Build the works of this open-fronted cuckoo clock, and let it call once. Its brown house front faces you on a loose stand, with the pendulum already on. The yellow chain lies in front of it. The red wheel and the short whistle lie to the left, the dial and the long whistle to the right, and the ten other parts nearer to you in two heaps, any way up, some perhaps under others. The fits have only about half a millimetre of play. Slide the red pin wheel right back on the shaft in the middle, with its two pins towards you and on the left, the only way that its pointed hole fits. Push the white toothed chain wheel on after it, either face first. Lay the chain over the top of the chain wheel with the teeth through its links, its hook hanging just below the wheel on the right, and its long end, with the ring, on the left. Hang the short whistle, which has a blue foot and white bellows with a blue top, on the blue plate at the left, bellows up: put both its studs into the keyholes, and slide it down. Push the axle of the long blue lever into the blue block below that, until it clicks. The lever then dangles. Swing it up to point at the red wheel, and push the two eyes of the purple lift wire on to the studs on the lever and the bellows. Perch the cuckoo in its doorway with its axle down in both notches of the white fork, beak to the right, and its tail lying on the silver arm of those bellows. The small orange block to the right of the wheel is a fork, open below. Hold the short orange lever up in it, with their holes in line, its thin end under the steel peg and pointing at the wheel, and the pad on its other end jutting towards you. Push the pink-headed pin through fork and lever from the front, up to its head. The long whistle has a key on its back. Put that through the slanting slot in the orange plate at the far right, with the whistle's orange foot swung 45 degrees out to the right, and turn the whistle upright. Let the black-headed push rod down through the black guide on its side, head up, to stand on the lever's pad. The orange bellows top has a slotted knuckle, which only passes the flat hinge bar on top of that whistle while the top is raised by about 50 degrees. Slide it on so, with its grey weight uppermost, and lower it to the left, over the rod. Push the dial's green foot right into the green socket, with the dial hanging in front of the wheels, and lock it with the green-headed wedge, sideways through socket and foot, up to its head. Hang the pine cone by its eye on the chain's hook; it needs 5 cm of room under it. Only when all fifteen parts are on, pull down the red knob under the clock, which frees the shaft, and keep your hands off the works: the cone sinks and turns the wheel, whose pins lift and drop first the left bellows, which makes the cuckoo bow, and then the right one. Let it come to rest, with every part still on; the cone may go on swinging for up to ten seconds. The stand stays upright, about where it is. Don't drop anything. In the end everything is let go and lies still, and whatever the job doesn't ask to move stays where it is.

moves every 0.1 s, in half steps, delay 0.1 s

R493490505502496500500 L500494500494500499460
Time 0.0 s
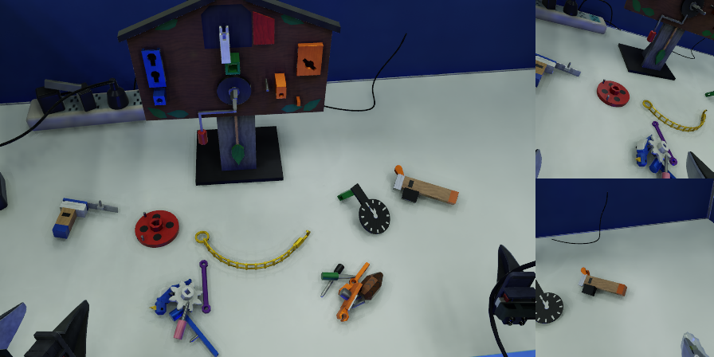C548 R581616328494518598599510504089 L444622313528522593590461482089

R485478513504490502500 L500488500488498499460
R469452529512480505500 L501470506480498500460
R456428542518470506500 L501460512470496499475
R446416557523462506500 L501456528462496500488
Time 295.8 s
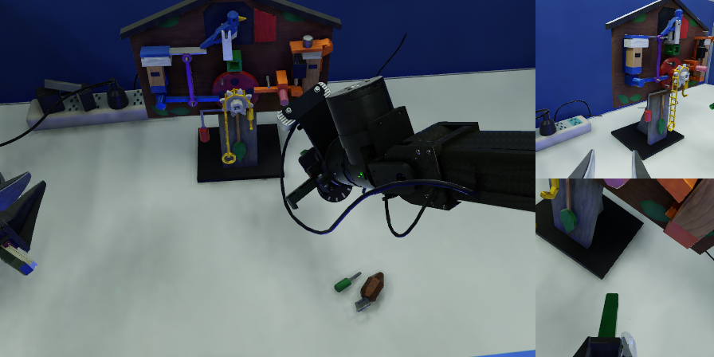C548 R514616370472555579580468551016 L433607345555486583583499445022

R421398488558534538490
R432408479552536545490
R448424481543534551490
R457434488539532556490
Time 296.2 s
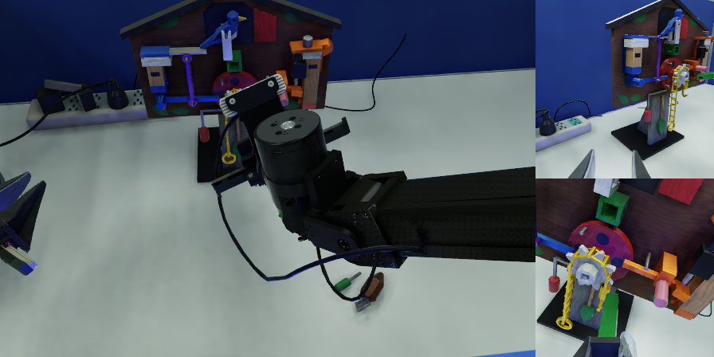C548 R498601366479519596594476525016 L433607345555486583583499445022

R470448503529526549490
R480460514522522542490
R491474525513514527490
R497484530509508515490
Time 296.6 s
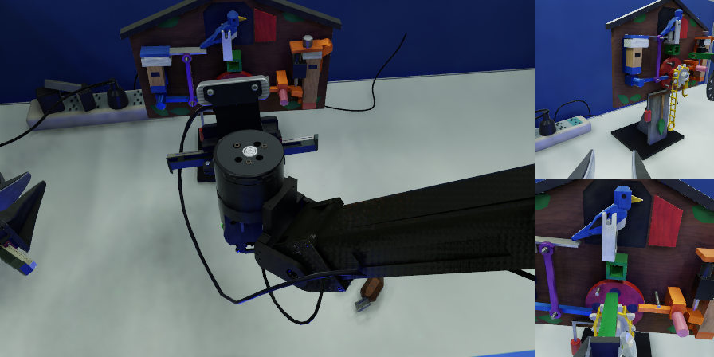C548 R492595368490501599599497510015 L433607345555486583583499445022

R500490524503502506490
R502492520
R497496512
R497498508
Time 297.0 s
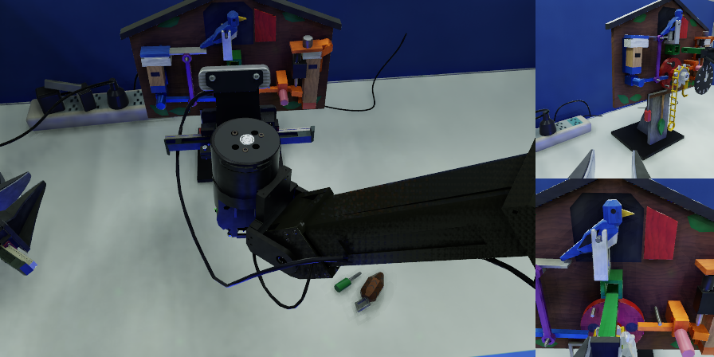C548 R492594372491499600600500509015 L433607345555486583583499445022

hold
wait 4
R500500502
R500500504
R500502504
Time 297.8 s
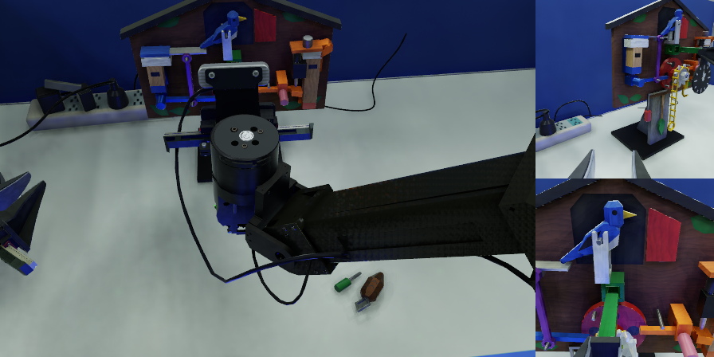C548 R492594373491499600600500509015 L433607345555486583583499445022

R501502506
R501502506
R500500504
R498500502
